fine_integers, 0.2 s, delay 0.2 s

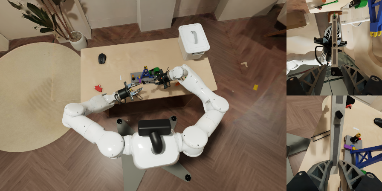R 468 -61 160, 7 65 -76, 92 24 29, 17. L 408 56 236, 35 -93 15, 92 37 15, 26. Camera -32 48 1280, 33 -1 -94, -5 -100 0
46755,-6113,15951,-15221,-21968,-8677,1739,40822,5601,23612,9289,11475,-8740,2613

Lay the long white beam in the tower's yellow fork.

46756,-6115,15950,-15221,-21966,-8677,0,41129,4970,23875,9301,11456,-8729,2671
